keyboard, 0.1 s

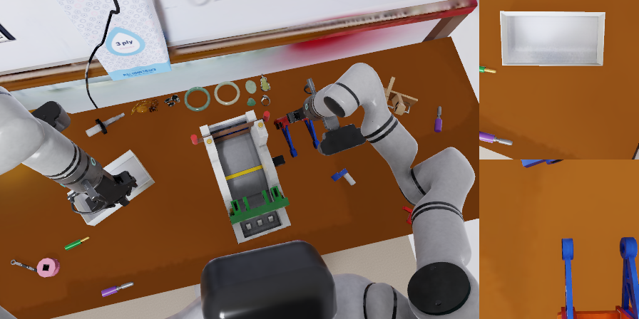R 151 888 347, -10 96 25, -94 -1 -35, 20. L -218 695 103, 14 98 -13, 79 -3 62, 0. Camera 975, 0 97 25, 100 0 0

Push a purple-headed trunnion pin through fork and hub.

R> r5 x20 L> a4 f6 s5 i1 e3 l1 z29
